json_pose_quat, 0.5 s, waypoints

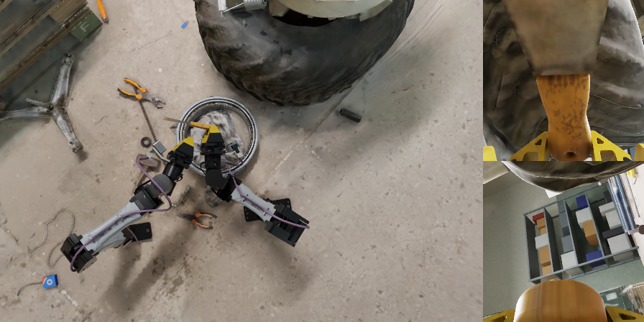R 326 -140 290, 99 -12 7, 11 35 -93, 35. L 294 -55 318, 83 -54 -12, -11 -37 92, 61. Camera 111 -217 1361, 8 -1 -100, -17 -99 -1
{"right": {"position": [0.326, -0.140, 0.290], "rotation": [0.576, -0.351, 0.585, -0.451], "gripper": 0.035}, "left": {"position": [0.294, -0.055, 0.318], "rotation": [0.511, 0.713, 0.226, 0.422], "gripper": 0.061}}

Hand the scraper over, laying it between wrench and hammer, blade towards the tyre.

{"right": {"position": [0.326, -0.140, 0.289], "gripper": 0.000}, "left": {"position": [0.335, -0.085, 0.315], "rotation": [0.529, 0.703, 0.234, 0.414], "gripper": 0.062}}
